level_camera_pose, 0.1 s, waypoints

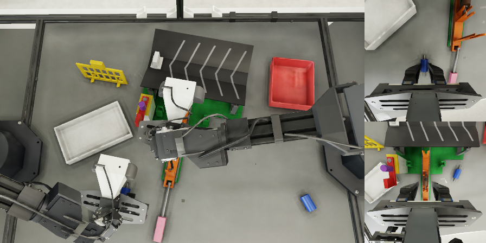R -16 697 186, 6 94 34, 98 0 -18, 42. L -145 755 47, 8 94 33, 98 -1 -21, 20. Camera 780, 0 95 30, 100 0 0
R496674297506594534598500482042 L464689262508594533598499479020

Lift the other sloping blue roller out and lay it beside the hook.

R496674297506594534598501480044 L463690262506594534598501480000
